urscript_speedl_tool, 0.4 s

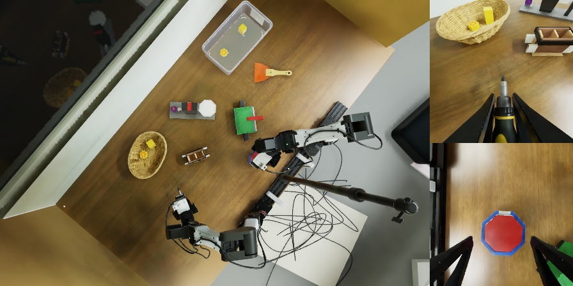R 209 1345 12, -31 89 -34, -77 -2 64, 84. L -153 1360 -170, -30 63 71, 92 1 38, 26. Camera 1424, 0 100 6, 100 0 0

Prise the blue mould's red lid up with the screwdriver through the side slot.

speedl(in_tool([0.008, 0.000, -0.005, -0.01, -0.15, 0.00]), a=5) # right
rq_move(26) # right
speedl(in_tool([-0.030, -0.013, 0.033, 0.04, -0.02, -0.06]), a=5) # left
rq_move(255) # left
